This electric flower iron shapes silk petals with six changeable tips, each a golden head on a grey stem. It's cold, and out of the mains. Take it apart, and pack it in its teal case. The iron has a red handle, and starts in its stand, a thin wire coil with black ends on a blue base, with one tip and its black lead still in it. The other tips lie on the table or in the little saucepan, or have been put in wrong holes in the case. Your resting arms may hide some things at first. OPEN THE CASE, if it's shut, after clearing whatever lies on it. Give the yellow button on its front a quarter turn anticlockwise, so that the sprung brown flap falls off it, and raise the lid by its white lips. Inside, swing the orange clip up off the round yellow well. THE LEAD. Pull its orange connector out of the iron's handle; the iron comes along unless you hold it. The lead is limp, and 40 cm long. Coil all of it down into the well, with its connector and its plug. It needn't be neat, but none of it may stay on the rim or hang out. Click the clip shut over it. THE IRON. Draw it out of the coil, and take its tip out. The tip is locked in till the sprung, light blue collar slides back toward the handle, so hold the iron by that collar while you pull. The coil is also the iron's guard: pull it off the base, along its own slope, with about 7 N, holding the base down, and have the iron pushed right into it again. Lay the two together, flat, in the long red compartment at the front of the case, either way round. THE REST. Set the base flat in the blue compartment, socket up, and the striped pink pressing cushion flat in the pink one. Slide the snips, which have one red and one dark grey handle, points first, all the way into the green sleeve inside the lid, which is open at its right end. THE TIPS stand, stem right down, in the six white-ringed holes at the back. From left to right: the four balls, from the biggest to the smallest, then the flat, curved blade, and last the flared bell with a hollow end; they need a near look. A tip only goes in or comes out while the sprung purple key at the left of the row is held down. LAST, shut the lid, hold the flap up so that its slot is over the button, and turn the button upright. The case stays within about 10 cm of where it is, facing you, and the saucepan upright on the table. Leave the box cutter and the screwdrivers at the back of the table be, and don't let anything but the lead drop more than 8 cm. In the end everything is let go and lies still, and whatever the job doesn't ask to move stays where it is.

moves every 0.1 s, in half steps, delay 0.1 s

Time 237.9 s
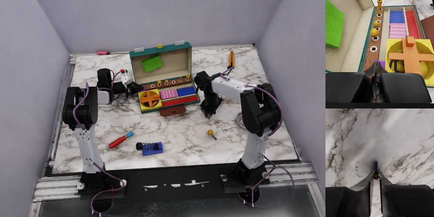C561 R556719363525597503576482437011 L472706398594515531530508405000

R500500502500500500515 L497528492482496501500
L497528492482496501500
L497528492482496501500
L497528492482496501500
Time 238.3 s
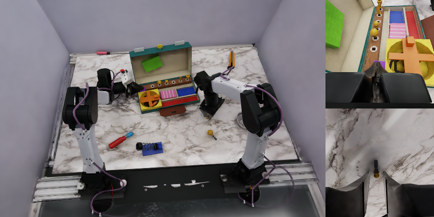C561 R556719363525597504576483437027 L472706398594515531530508405000

L497528492482496501500
R501486490494488502500 L497528492482496501500
R501470482488476505500 L497528492482496501500
R499460484489462511500 L497528492482496501500
R493454492491454517500 L497528492482496501500
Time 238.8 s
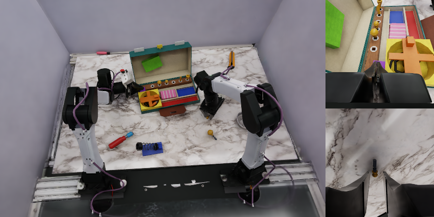C561 R557718363525597503580481443027 L472706398594515531530508405000

R489450491493448520500 L497528492482496501500
R487444491494444524500 L497528492482496501500
R488442493496444524508 L497528492482496501500
R490444493496446524508 L497528492482496501500
